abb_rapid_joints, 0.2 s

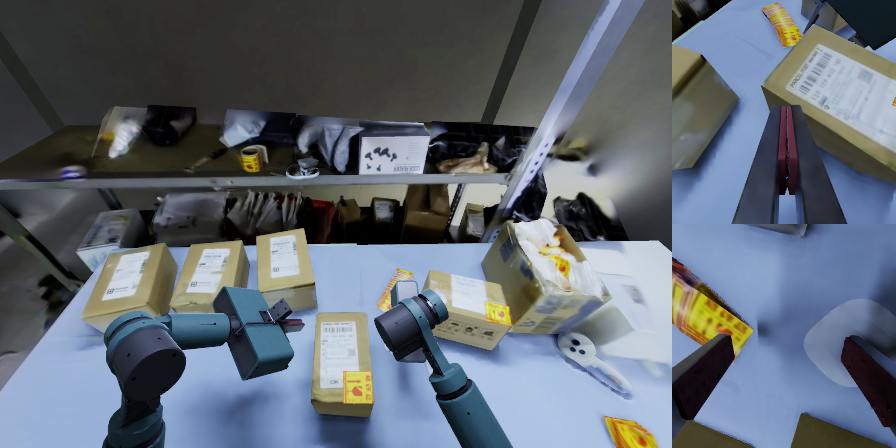R joints 126 -125 64 79 -29 -98 -62, 529 -142 26, 36 1 -93, -93 1 -36, 66. L joints -91 -119 143 -135 18 104 24, 469 82 151, 40 -59 -70, -82 -57 1, 0. Base. Camera 206 3 665, 73 0 -68, 1 -100 0
T_ROB_R: MoveAbsJ [125.7,-124.8,64.0,79.0,-29.1,-98.0,-61.8], vmax, fine, tool0;
T_ROB_R: g_MoveTo 65.7;
T_ROB_L: MoveAbsJ [-91.0,-119.4,143.1,-135.3,17.6,104.2,23.5], vmax, fine, tool0;
T_ROB_L: g_MoveTo 0.0;
Set_base [0.0,0.0,0.0];

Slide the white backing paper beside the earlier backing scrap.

T_ROB_R: MoveAbsJ [124.2,-124.8,63.5,80.5,-29.5,-98.1,-61.9], vmax, fine, tool0;
T_ROB_R: g_MoveTo 65.8;
